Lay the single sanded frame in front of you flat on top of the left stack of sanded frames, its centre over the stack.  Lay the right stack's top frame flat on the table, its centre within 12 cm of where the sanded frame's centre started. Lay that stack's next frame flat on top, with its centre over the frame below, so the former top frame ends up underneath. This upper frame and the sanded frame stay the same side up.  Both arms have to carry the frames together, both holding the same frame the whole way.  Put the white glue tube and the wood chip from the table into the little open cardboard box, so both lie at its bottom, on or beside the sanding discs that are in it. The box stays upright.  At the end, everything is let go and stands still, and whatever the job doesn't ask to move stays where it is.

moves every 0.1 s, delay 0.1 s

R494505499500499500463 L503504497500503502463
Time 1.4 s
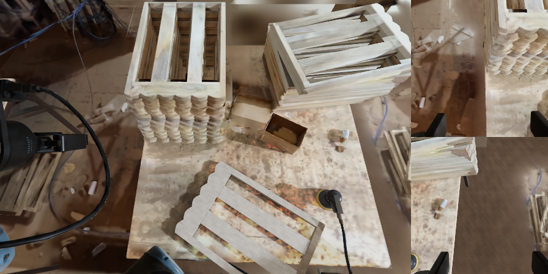C566 R682602288500588548600500500088 L429606293504588546600496499088

R488509499500497500463 L507509494499505504463
R474520498499493501464 L515519487499512508463
R465526497499491501481 L521526483498516511479
R452537495499488501500 L528535477497522515494
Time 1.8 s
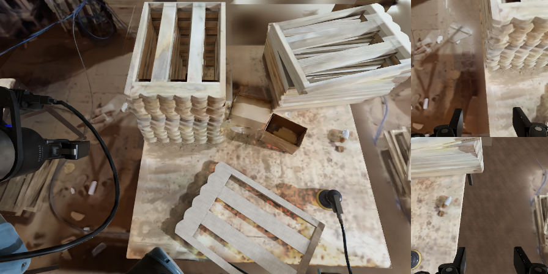C566 R677606287497588547600501505052 L432610290502589545599503489053

R446541494500486501500 L532540474496525517500
R442545494500485501500 L535543471496527518500
R442545494500485502500 L535543471495528517500
R442545494501485502500 L535543472495528517500
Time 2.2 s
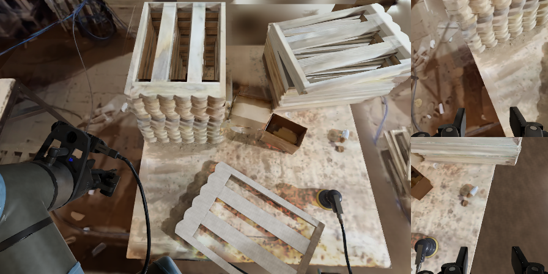C566 R657621285488588545598502522051 L444625281497591541589521459050

R442545494501485502500 L534543472494528517500
R441545494501485501500 L534543471494528517500
R442545494501486501500 L534543471493528516500
R442545494502486502500 L535543471493528515500
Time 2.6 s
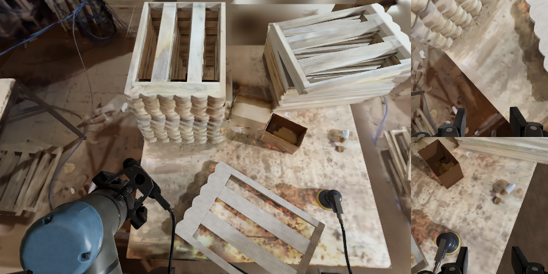C566 R633640282476587543591504542051 L458643269490593535558534426050

R442545494503486502500 L535543472492528515500
R442546494503485502500 L535543472492528515500
R442546494503485502500 L534543472491529515500
R442546494503485502500 L534544471491529514500
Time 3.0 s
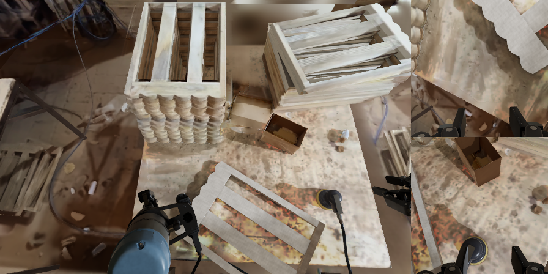C566 R615654280467585541583505556051 L469656260485594530527533410050

R441546493504486502500 L534544471490529514500
R442546493504486502500 L535544471490528513500
R442546493505486502500 L535543472489528513500
R444545494505486502500 L534543472489528512500
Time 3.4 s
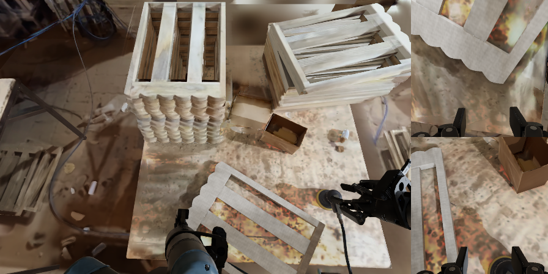C566 R593670278457582539571504570051 L482672250479595525487523403050

R444544493505486502500 L533542473489528512500
R453537495504489502500 L527536476490523509500
R460531495504491502500 L523530480491519508500
R473521497503494501500 L516519487494513505500
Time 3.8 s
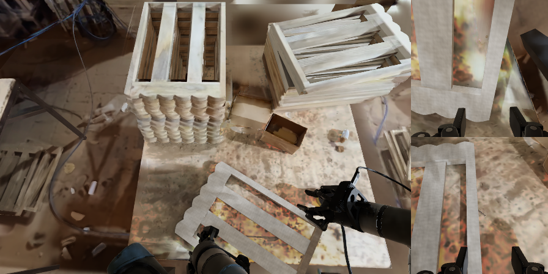C566 R574685276449578536559502581051 L493686240473594520455506411050

R480516498502495501500 L513514491496510504500
R490507500 L506506497498504501500
R495503499 L503502499
hold
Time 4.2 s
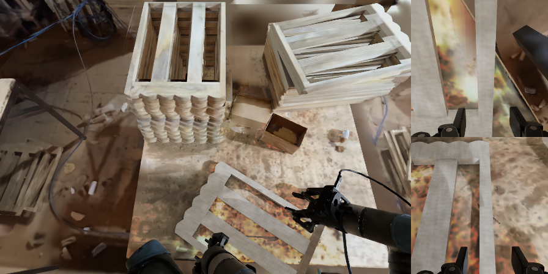C566 R568690275446577535555500584051 L496691237471594518446499416050

hold
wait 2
R500504500 L501505500
R499509499 L501509500
R499520499 L500520499
